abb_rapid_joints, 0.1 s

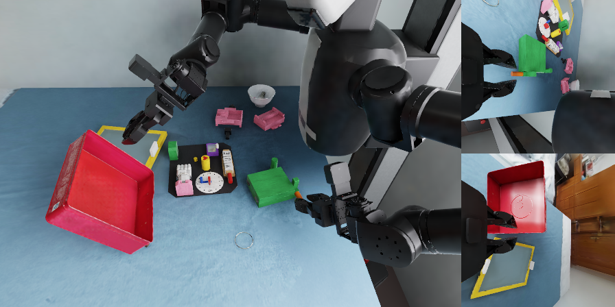R joints -98 -16 99 -93 -129 7 -66, 601 85 207, 76 13 -64, 17 -99 -1, 24. L joints 113 54 44 -145 11 -12 -22, 91 172 37, 24 -75 -61, -95 -31 0, 31. Camera 315 703 724, -1 -73 -68, -100 1 0
T_ROB_R: MoveAbsJ [-98.4,-15.6,98.5,-93.1,-128.7,7.0,-65.8], vmax, fine, tool0;
T_ROB_R: g_MoveTo 23.8;
T_ROB_L: MoveAbsJ [112.9,54.0,44.0,-144.9,11.5,-12.4,-21.5], vmax, fine, tool0;
T_ROB_L: g_MoveTo 31.0;

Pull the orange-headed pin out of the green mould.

T_ROB_R: g_MoveTo 24.6;
T_ROB_L: MoveAbsJ [112.3,55.0,43.3,-145.0,11.3,-11.5,-20.8], vmax, fine, tool0;
T_ROB_L: g_MoveTo 30.4;
